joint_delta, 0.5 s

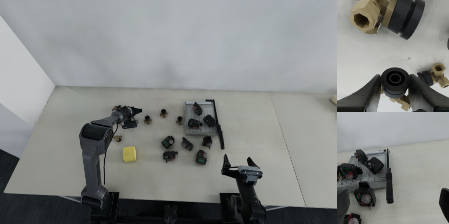R joints -4 1 1 14 19 -6, 179 -293 150, 96 0 -28, -4 -99 -13, 99. L joints -11 121 -72 51 18 113, 493 263 14, 57 16 -81, -21 98 4, 29. Camera -94 -2 937, 54 2 -84, 4 -100 0

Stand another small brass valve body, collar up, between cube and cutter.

L496446548443387342487
